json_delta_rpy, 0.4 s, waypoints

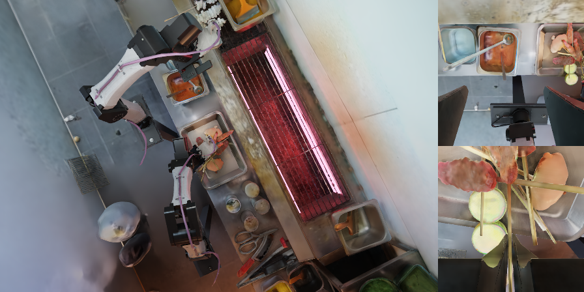R 135 44 95, 42 0 -91, 24 -96 11, 4. L 270 333 450, 45 0 -89, -1 -100 -1, 87. Camera 221 12 1364, 2 4 -100, 91 -42 0

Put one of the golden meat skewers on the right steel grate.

{"right": {"position": {"x": 0.2, "y": 1.5, "z": 61.5}, "rotation": {"roll": 0.3, "pitch": 0.0, "yaw": 0.1}, "grip": 0.00}, "left": {"position": {"x": 0.1, "y": 0.0, "z": 0.1}}}
